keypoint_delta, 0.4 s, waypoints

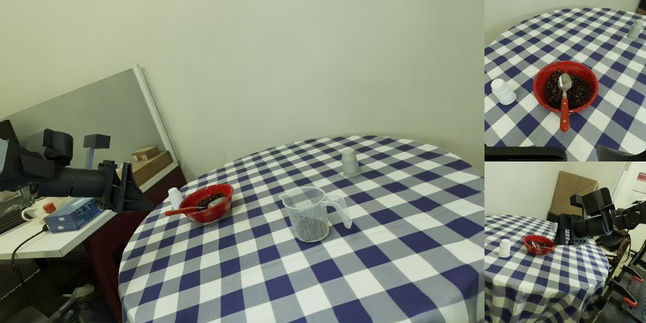R -307 198 524, 58 52 62, 72 2 -69, 74. Camera 334, -9 30 95, 96 29 0

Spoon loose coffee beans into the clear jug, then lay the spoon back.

R500499502500498502500499502
